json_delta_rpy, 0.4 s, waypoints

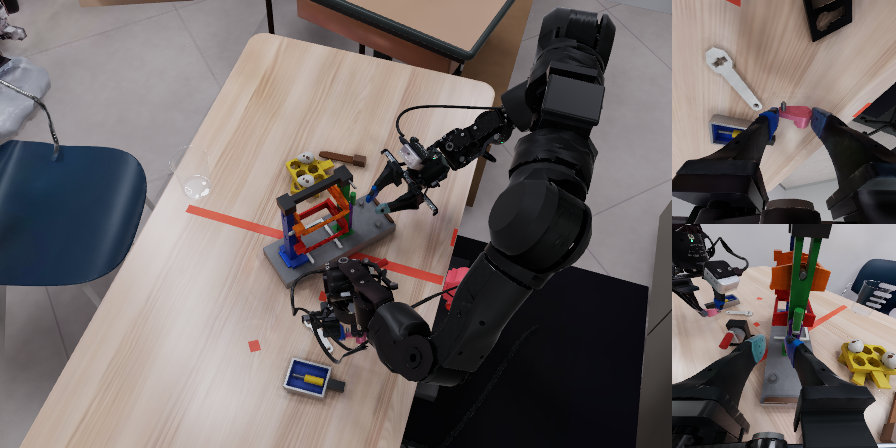R 245 -61 106, 63 76 -18, 77 -63 3, 24. L 213 172 45, -10 -1 -100, -91 -40 10, 36. Camera 99 646 1151, 16 -52 -84, -95 -30 0

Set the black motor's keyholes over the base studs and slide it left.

{"right": {"position": {"x": -22.3, "y": 58.0, "z": -8.4}, "rotation": {"roll": -15.0, "pitch": 11.1, "yaw": -1.7}, "grip": 0.47}, "left": {"position": {"x": 30.1, "y": -9.0, "z": 21.5}, "rotation": {"roll": -17.8, "pitch": 8.1, "yaw": 31.2}, "grip": 0.00}}
